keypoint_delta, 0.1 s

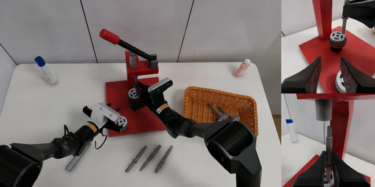R -8 758 438, -60 11 79, 80 1 60, 10. L -105 805 360, 45 46 77, 86 0 -50, 35. Camera 927, 0 88 47, 100 0 0

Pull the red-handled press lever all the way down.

R493501505508503505491503493 L500500500500500500500500500
